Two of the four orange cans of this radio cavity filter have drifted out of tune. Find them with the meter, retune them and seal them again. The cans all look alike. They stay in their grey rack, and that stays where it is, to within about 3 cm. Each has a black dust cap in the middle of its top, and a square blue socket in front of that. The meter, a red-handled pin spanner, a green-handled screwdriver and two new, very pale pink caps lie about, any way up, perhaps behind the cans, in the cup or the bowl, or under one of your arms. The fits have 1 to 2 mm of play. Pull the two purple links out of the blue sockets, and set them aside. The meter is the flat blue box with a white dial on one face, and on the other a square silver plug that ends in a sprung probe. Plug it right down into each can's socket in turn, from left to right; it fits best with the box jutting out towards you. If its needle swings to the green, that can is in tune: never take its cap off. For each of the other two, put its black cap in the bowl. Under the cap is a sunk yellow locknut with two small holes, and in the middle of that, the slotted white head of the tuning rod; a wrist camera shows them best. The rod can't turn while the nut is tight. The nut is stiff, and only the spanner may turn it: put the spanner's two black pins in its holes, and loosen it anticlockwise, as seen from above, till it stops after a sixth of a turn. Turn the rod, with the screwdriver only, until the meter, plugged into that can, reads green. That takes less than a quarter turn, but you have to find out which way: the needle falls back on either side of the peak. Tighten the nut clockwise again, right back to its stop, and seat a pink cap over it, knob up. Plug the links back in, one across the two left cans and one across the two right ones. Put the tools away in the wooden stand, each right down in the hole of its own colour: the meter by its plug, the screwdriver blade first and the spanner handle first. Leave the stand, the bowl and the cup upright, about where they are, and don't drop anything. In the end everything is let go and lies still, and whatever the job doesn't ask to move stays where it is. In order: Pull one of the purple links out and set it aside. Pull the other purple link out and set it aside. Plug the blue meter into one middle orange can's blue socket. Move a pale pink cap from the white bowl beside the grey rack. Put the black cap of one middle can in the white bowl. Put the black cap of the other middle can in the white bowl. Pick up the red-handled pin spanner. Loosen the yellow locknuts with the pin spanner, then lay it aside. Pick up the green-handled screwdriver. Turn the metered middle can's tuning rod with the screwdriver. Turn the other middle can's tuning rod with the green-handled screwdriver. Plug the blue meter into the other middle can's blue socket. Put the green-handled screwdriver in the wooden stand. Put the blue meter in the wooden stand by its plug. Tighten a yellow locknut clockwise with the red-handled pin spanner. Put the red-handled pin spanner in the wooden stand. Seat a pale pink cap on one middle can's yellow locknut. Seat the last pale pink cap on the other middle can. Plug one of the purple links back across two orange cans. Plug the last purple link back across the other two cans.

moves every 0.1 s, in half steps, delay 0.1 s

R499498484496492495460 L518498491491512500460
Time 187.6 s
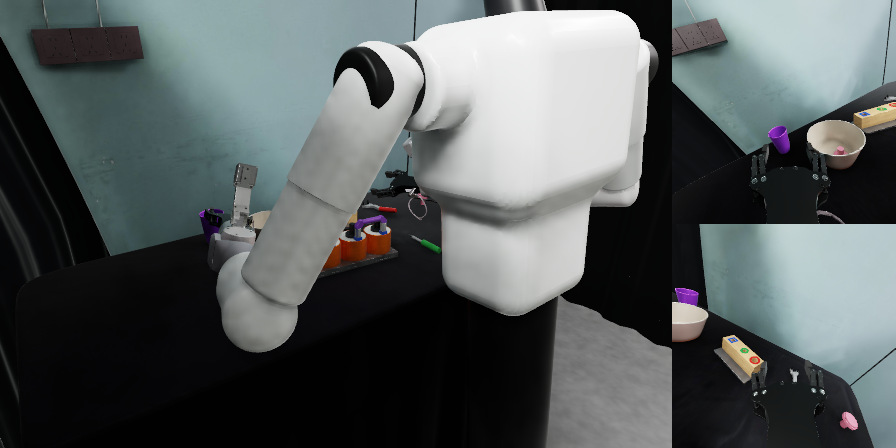C522 R533599568426515565556460573073e642569473 L438598508472510595593527525073e481572370

R497498467492484489460 L536496482479524501460
R499494450489476486469 L541494476476530503469
R500494439487472482488 L541492476476530503488
R501492436487470482500 L541494476477530502500
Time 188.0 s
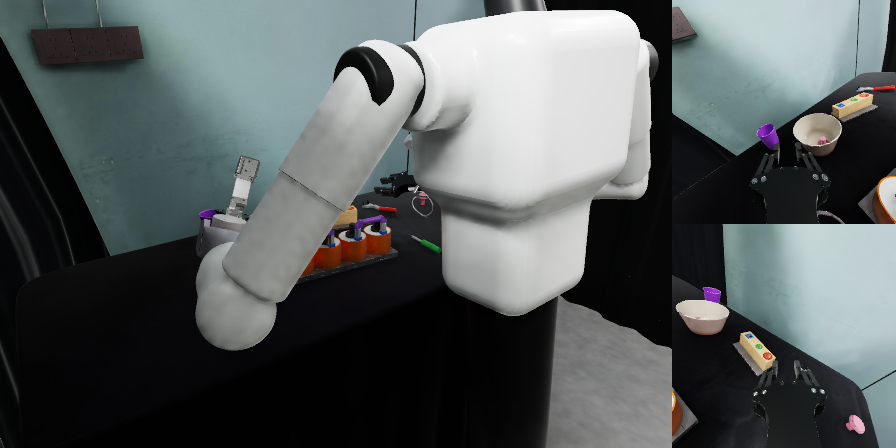C522 R532599558418528551539462584030e647564475 L447598504491526596595530501030e475566364

R500490435487468482500 L543490477477532502500
R499492436487468482500 L541490476479532503500
R498488438488468485500 L540488478480532503500
R498488438488468485500 L542492479479532501500
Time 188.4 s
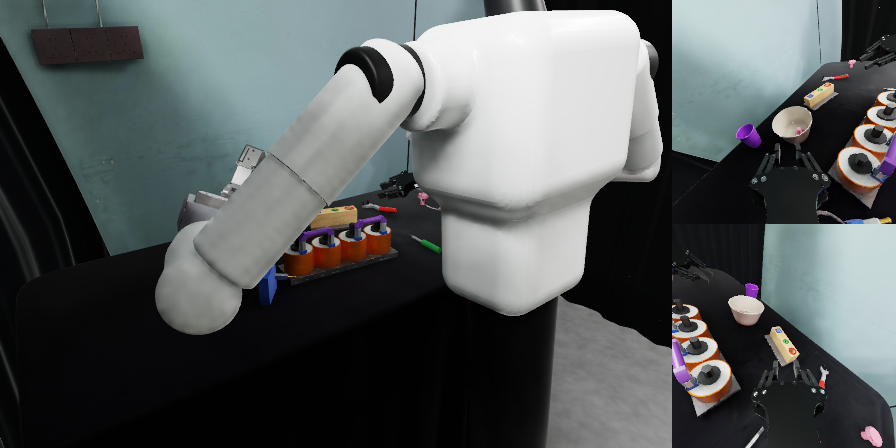C522 R532598545414541530517468593030e653557478 L455597499510539591593528477030e468559361

R498490438488468485500 L539490480479534501500
R498488438488468485500 L540488478481534502500
R498488438488468485500 L536490478484532501500
R497488440487468486500 L536494478482532500500
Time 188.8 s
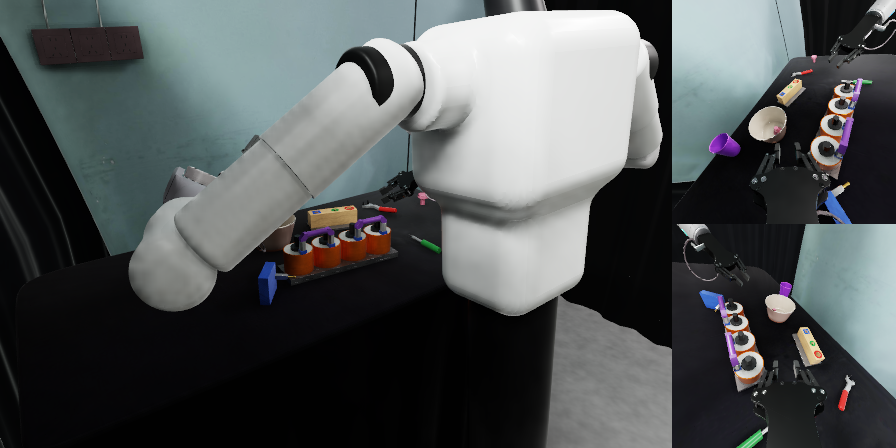C522 R532597531415553504490478597030e653552483 L465596494533552579584523451030e462554364

R495488439486468488500 L535494480482532500500
R497490440486468488500 L537490481485534499500
R495490439486466488500 L537492481486534497500
R487498442487470491500 L539492481486534497500
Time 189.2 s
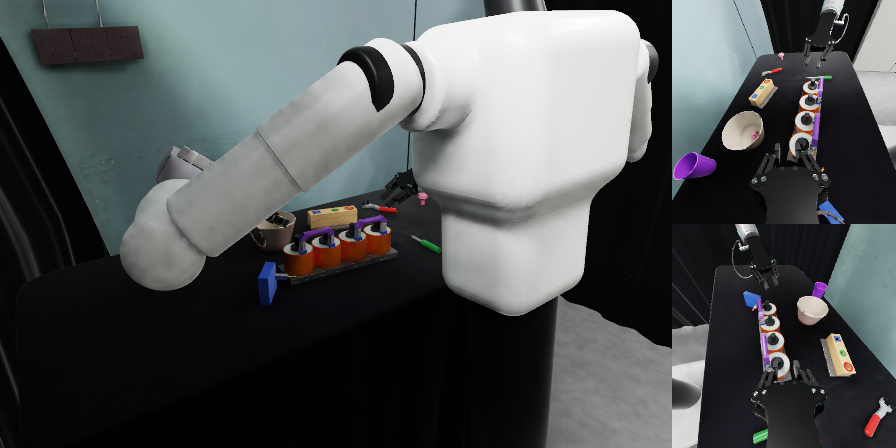C522 R532595517423560477465491593030e650550488 L474595489551560561569514429030e458551369

R481504450490476493500 L537492485486532497500
R484504465494486495500 L523494494492520498500
R481508484 L523500498496514498500e486480524
R480516490 L528506494495516497500e484478523
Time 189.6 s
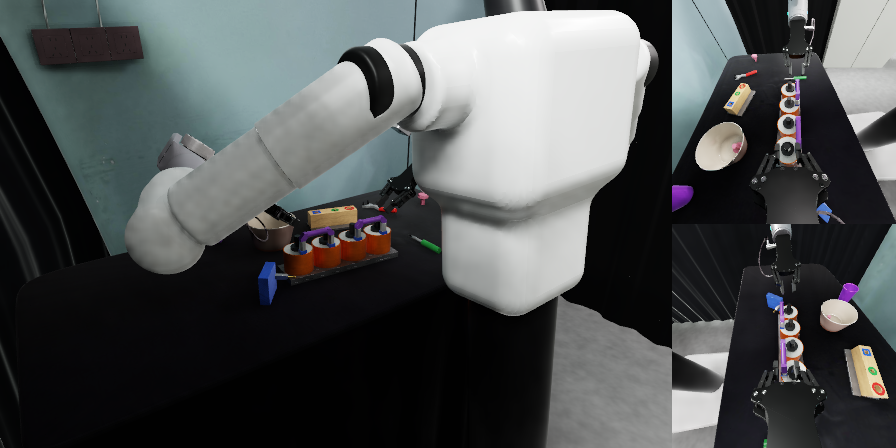C522 R528596508431562463452499588030e644551492 L482594486564563544553505415030e456550377

R481516488e489498508 L522508493493516501500
R488510494e494494508 L516504499496510500500
R496504498 L515504505
L511508505e491482509
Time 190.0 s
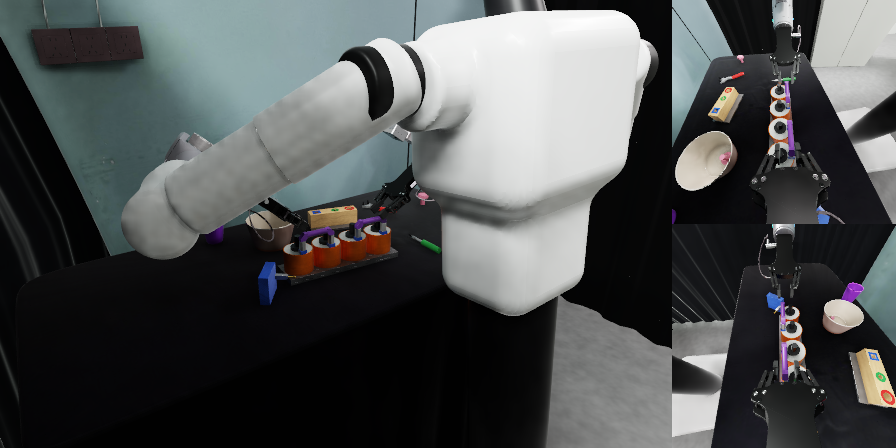C522 R526599506431561462452499588030e642551492 L486595485567564537546502411030e454547381

L511510505e487478507
L504512502
L506510505
L508508506
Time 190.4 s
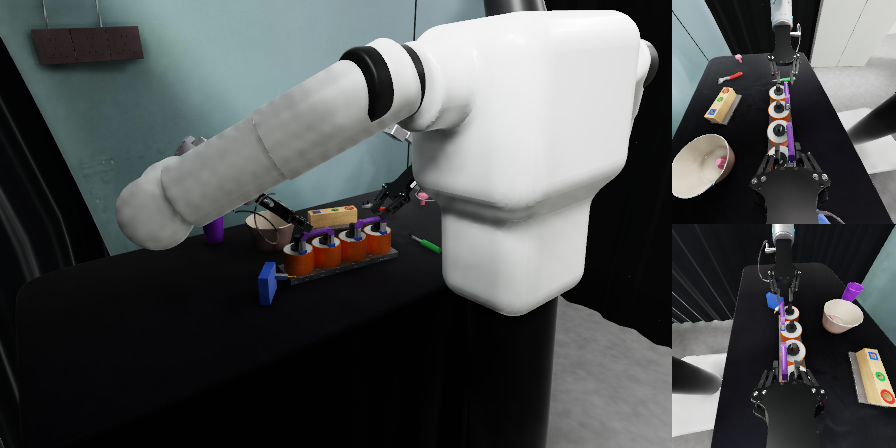C522 R526599506431562462452499588030e642551492 L488597486567564537546502411030e453545381

L507506504
Re501492507 Le495490506
Re501492507 Le495490506
L496500500
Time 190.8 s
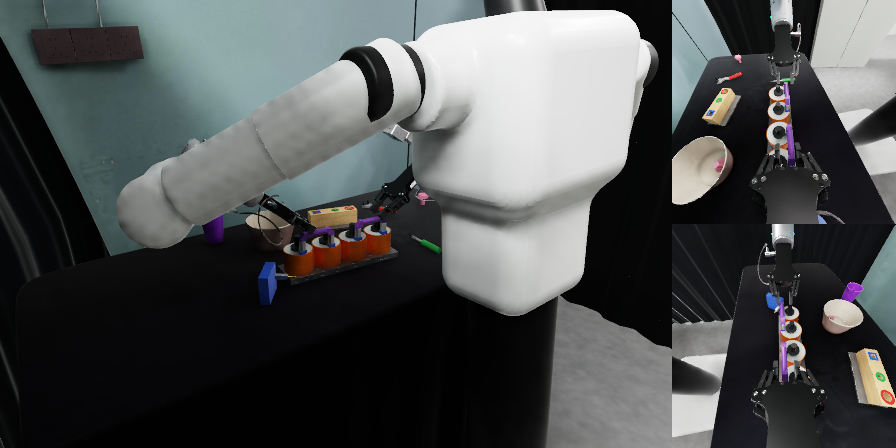C522 R526599506431562463452499588030e642551493 L489598486567564537546502411030e453545382

hold
hold
hold
hold
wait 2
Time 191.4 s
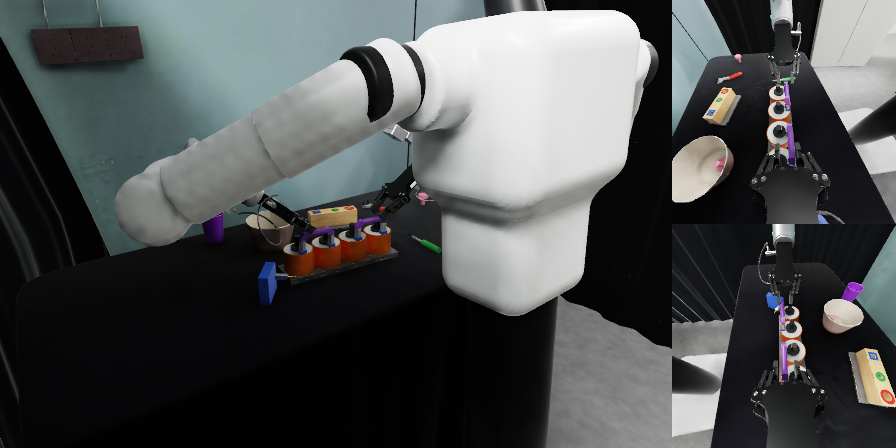C522 R526599506431562463452499588030e642550493 L488598486567564537546502411030e453545382

hold
R492506494 L511506501
R484512487 L520512501
R486510488 L521512499499500497500
R488510489 L520512501
R488512492 L517510502e497494505
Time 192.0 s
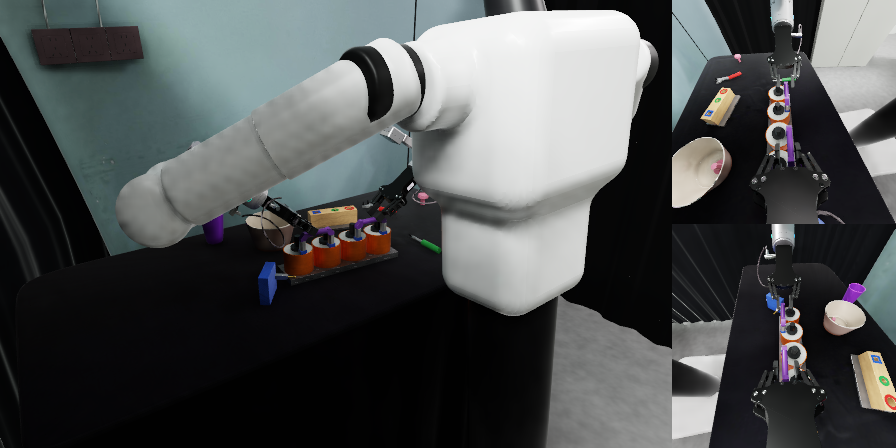C522 R523600505430562463452498588030e641551493 L491600487567564537547502412030e453545382

R488512489 L517512502e495492504
R488512492 L513508502
R491512491 L513506502
R492510494 L513506505
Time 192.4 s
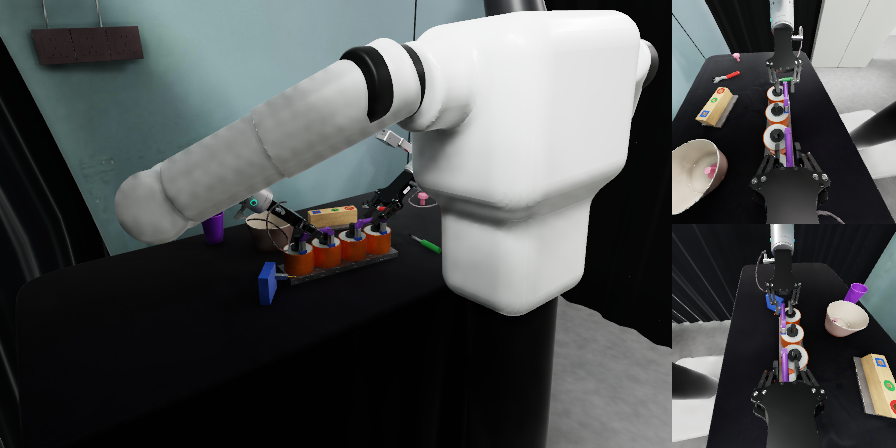C522 R521602503430561463452498587030e639553493 L493602487567564537547502412030e453545383

R492510494 L513506505
R496508495 L511506501
R499504497 L506504501
R500504500498500499470 L504502500498500499470
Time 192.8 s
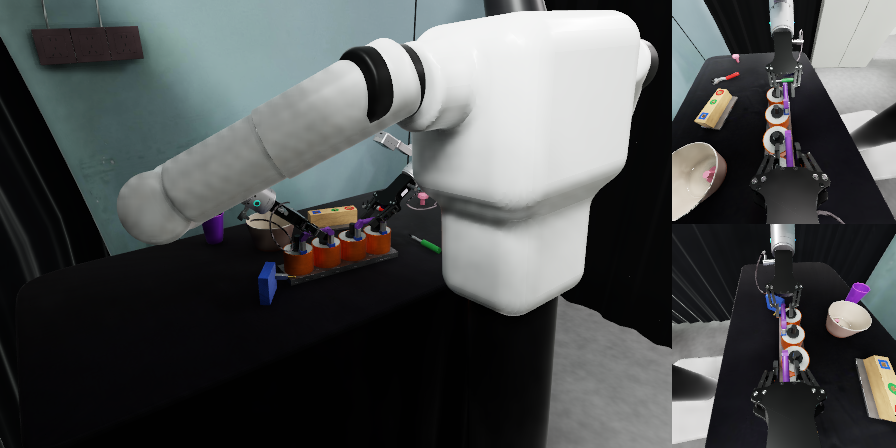C522 R520603503430561463452498587030e638553493 L494602488567564537547502412030e453545384

R500504500498500499470 L504502500498500499470
R499502497500500500483 L503502499500500500483
R501502498500498500489 L503502499500500500489
R501502498500498500489 L503502499500500500489
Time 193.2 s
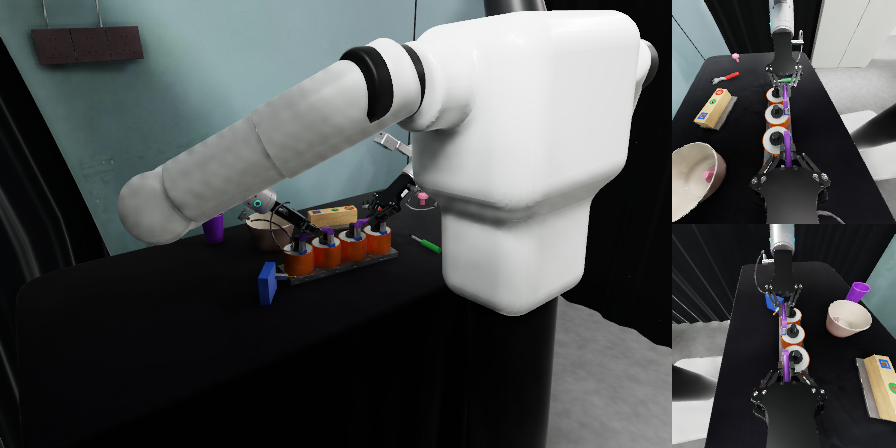C522 R520603503431561463452499587012e638553493 L494602488568564537547502412012e453545384

R501502498501500498489 L503502499500500500489
hold
hold
hold
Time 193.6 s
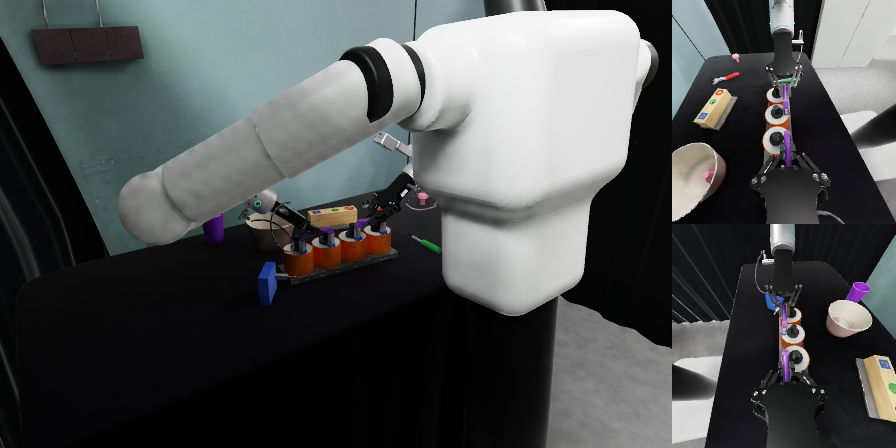C522 R520603503431562463452498587012e638553493 L494603488568564537547502412012e453545384

hold
R500492500 L501494498
R500484500 L501486498
R500464500 L500464500
R500444500 L500446500
R527454496 L483434498503498499490
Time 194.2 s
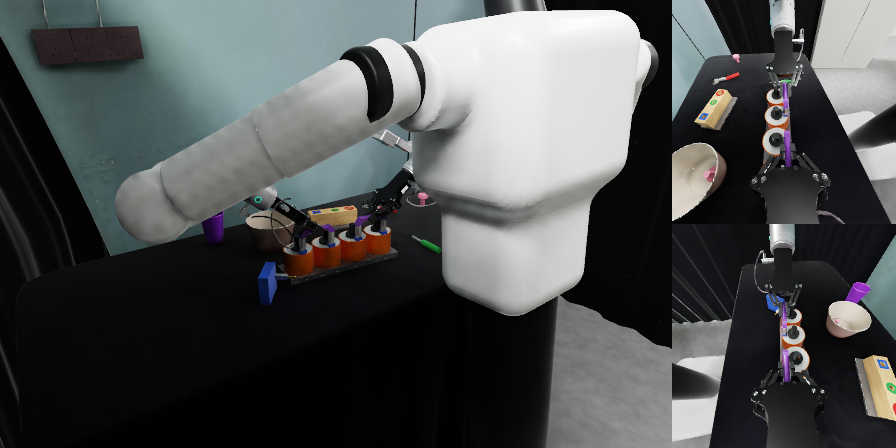C522 R520598502432562462451500587012e641551493 L495598487568564537547501412012e452543383

R553474493501498503490 L463434497502494501490
R560490492 L458442499501494503490e485462486
R563500491 L453450496502494501490e485462486
R566506489500498500490 L441458492502492501490
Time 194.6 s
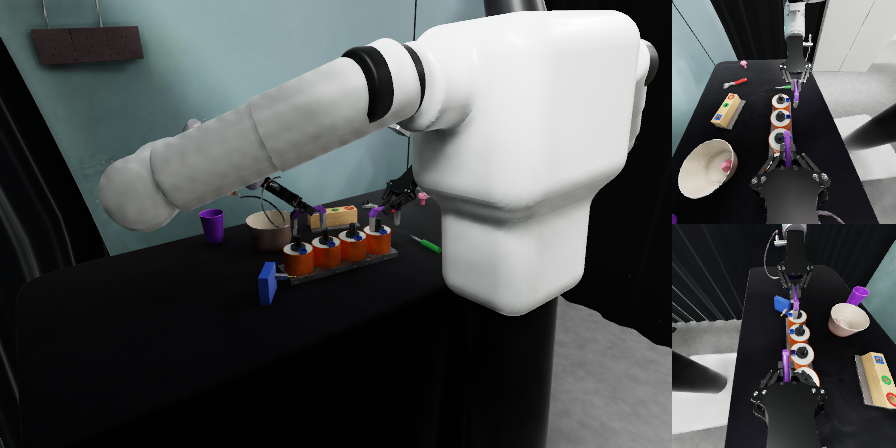C522 R530595500431562461450499587012e648547491 L489588487567564539550501413012e450539380

R573512490 L433462491502490501490
R546506494 L454472497502494501490
R546512494502500501490 L451486495502494501490
R556514491 L439492492502492501490
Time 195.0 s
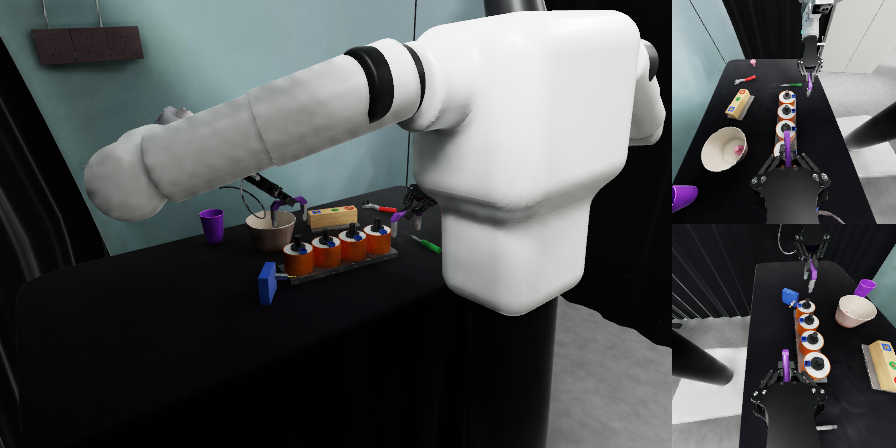C522 R541597497432562460449499586012e657541488 L479583485564564542554501416012e449534377

R573522490500498500490 L424494491502488501490
R546512494 L451492495502492501490e494478490
R543518495 L451506495500492500490e494480495
R552522491 L439520492501492503490
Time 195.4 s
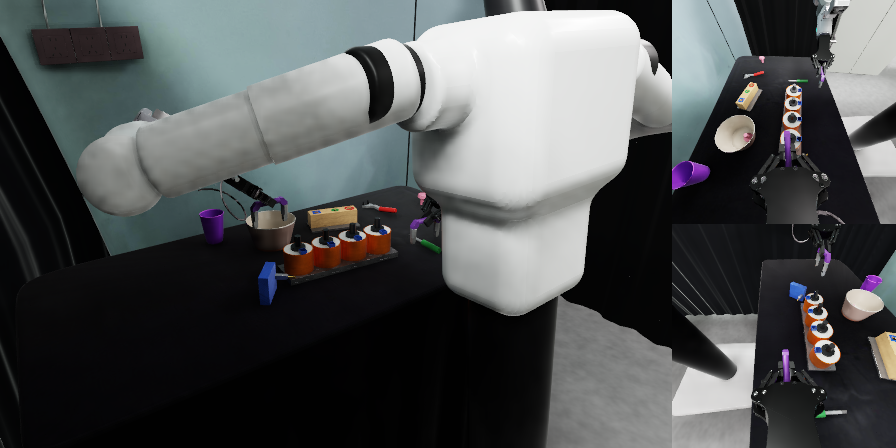C522 R552600495432561459447498585012e664535484 L469583483562564546559501419012e449532375

R566532489501498498490 L429528489500488500490
R541520494 L457514492500492500490
R518530500 L462526492500494500490
R508542502 L453538492502494501490
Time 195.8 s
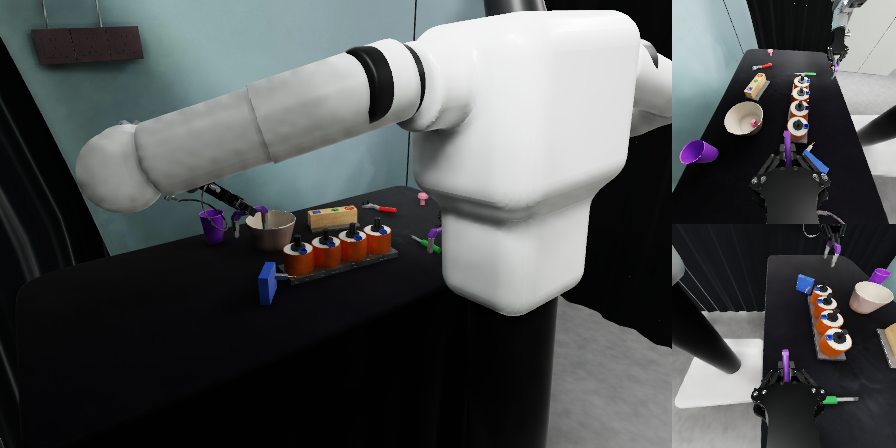C522 R562606493433562459446498584012e667531482 L457588481558564550564502423012e449532375

R510550498 L445550490500492500490
R504538500 L453554492500492500490
R499526502 L459558493498494499490e501508521
R495518504 L464556495498494499490e501508525
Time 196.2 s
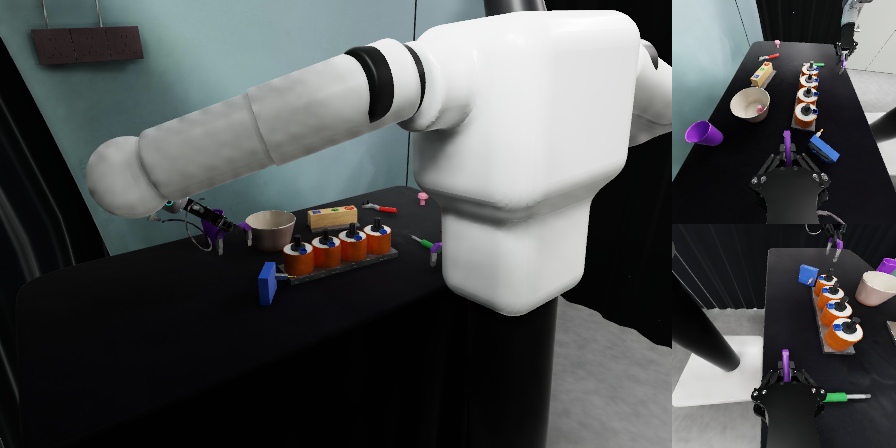C522 R564614493433562458446498584012e666534482 L449598479556564552567502426012e449534376

R496510503 L473532500
R496502503 L486526502
R498498504 L493532501
R498498504 L496534500
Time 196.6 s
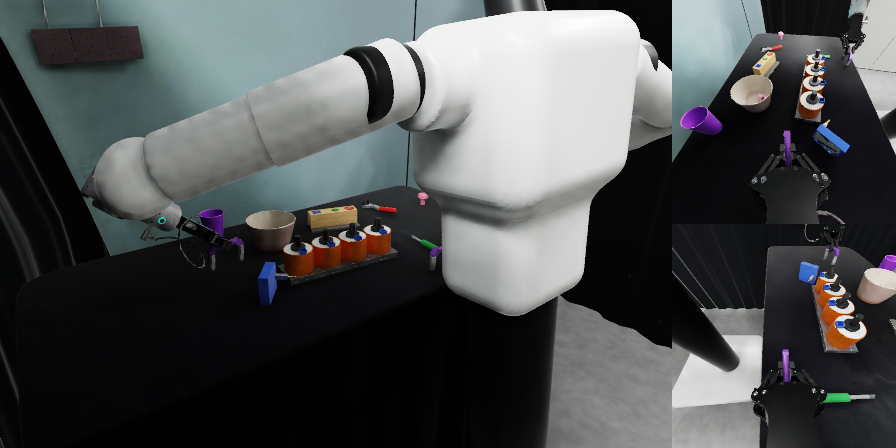C522 R564616493433561458446498584012e666536481 L444607479555564553568502427012e449536380

R498498504 L495526502
R498498504 L495520502
R498498504 L496516500
L496512500
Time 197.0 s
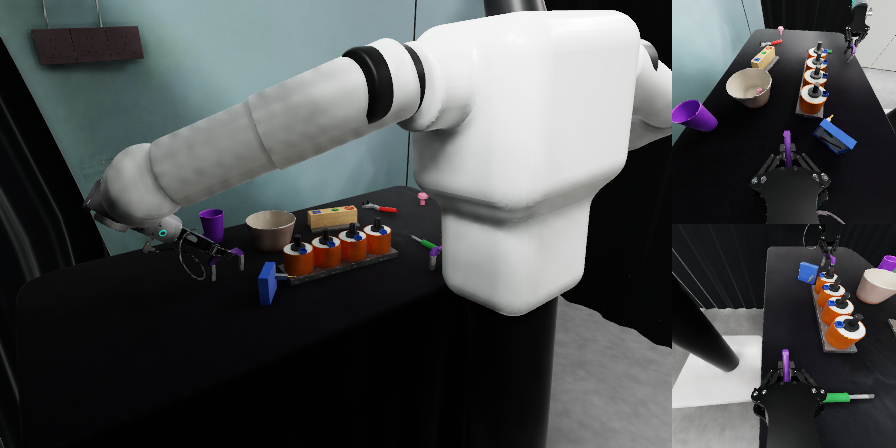C522 R563616493433561459446498584012e666536481 L444612479555564553568501427012e450538382

L496512503e498494508
L498512504e497492510
L496512503
L496506503
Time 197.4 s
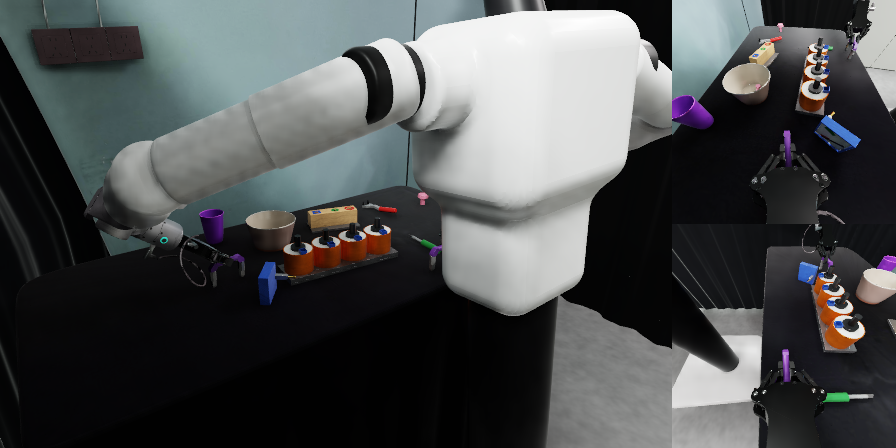C522 R563616493433561459446498584012e666536481 L444615478555564553568501427012e450538384

L496500503
L496498503
L496496503
L498496504
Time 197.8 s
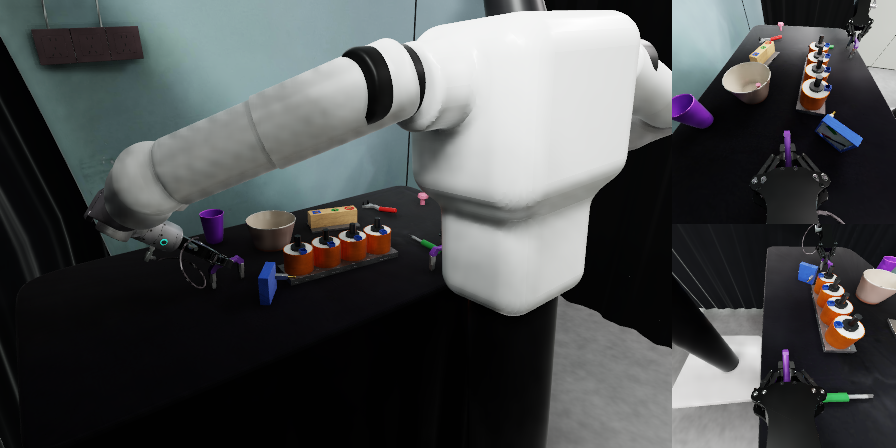C522 R563616493433561459446498584012e666536481 L444616479555564553569501427012e450539385

L498496504
L497496501
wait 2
R500504500 L497500501502500496490
R499508502498500499490 L497504501502500492490
R500510500 L497510501
R500512500 L501514498
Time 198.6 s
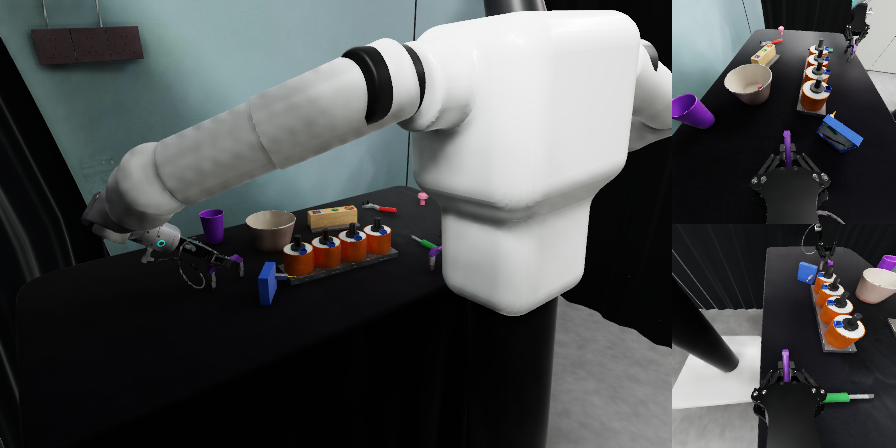C522 R563617493433561459447498585012e665536481 L443616479557562554569500427012e451540386

R501508498 L503508499
R501506498 L503504499
R504506497
R505506498
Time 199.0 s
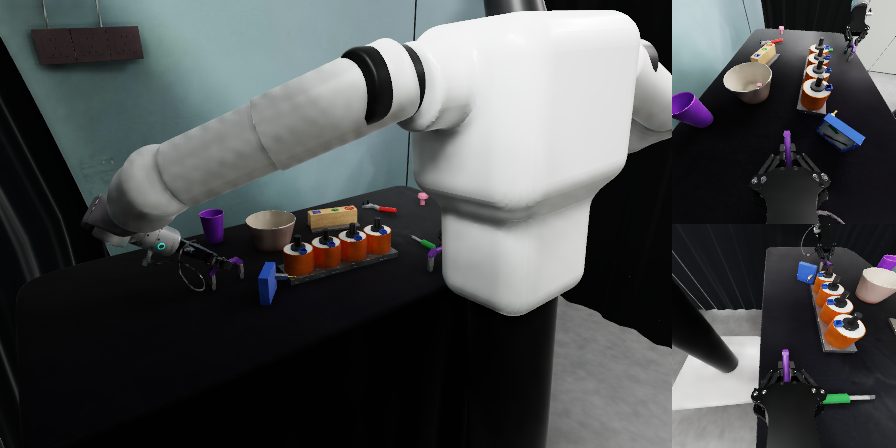C522 R563618493432561458447498585012e665537482 L443617479557562554569500427012e451540387

R505504498
R505504498
R504504497
R504504497
R504504497
R503504499
R503504499
R503504499
R503504499
R503504499
R503504499
R503504499501500498521 L500500500500500500521
R503504499501500498521 L500500500500500500521
R501500498498500499516 L500500500500500500516
R496494503 L497498501
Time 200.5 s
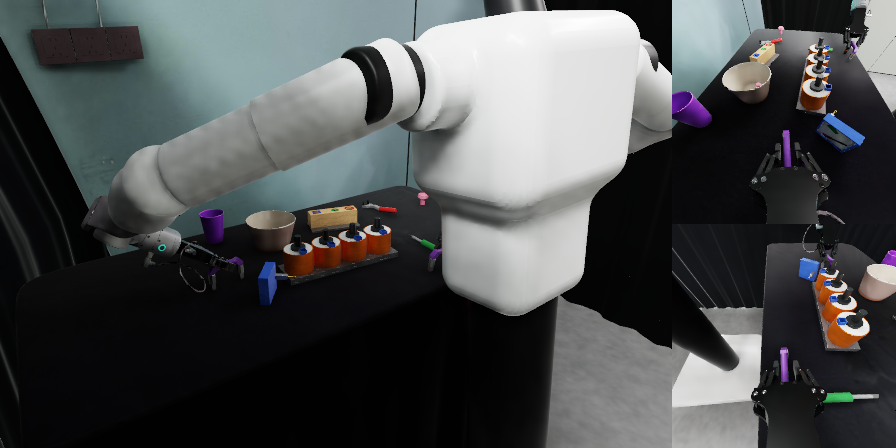C522 R564619493434562458446499584030e665537481 L444618479557562554569500427029e451541387

R496496503 L497498501
R496496503 L499496502
R497496501
R498476499 L490472493
